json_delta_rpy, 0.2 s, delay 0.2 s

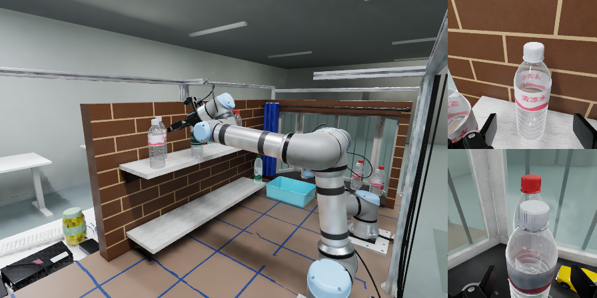R 549 -980 189, 30 -85 -42, -94 -33 0, 87. L 748 323 617, 87 25 -42, 27 -96 0, 88. Camera -125 1032 774, 61 -76 -22, -78 -62 0

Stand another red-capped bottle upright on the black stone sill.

{"right": {"position": {"x": -0.1, "y": -1.0, "z": -0.3}}}
